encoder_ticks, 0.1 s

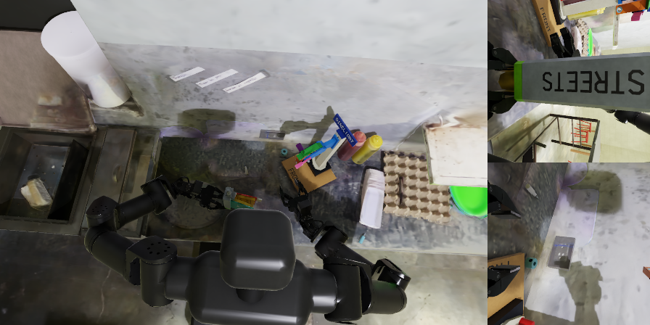R joints 4 -52 55 -100 -28 -23 -25, 392 -153 85, 89 41 -19, 43 -90 8, 63. L joints -34 60 -86 -91 41 -31 -49, 276 95 120, -18 -95 -26, -98 19 0, 25. Camera 37 29 1284, 34 2 -94, 8 -100 1
2095,1461,2679,908,1725,1788,1763,63,1658,2731,1073,1009,2513,1692,1494,25

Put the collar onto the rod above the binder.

2090,1464,2674,909,1713,1805,1767,63,1658,2731,1073,1009,2513,1692,1494,0
